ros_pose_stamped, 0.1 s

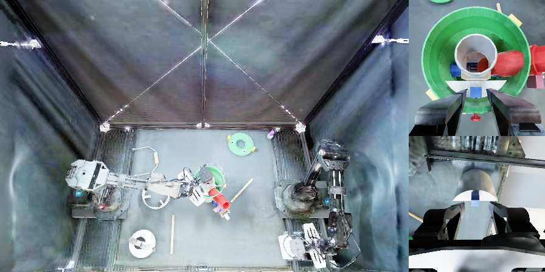R -225 -389 186, -3 24 -97, -100 -9 1, 38. L 10 19 217, 26 -39 -88, -83 -55 0, 24. Camera -248 10 1228, 45 -1 -89, 0 -100 1
right_pose: {position: {x: -0.2254, y: -0.3894, z: 0.1860}, orientation: {x: -0.733, y: 0.669, z: 0.094, w: 0.081}}
right_gripper: {position: 0.0382}
left_pose: {position: {x: 0.0100, y: 0.0187, z: 0.2174}, orientation: {x: 0.854, y: -0.460, z: 0.214, w: 0.114}}
left_gripper: {position: 0.0236}

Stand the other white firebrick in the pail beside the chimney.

right_pose: {position: {x: -0.2237, y: -0.3857, z: 0.1722}, orientation: {x: -0.732, y: 0.670, z: 0.089, w: 0.087}}
right_gripper: {position: 0.0386}
left_pose: {position: {x: 0.0116, y: 0.0178, z: 0.2194}, orientation: {x: 0.855, y: -0.459, z: 0.214, w: 0.115}}
left_gripper: {position: 0.0231}
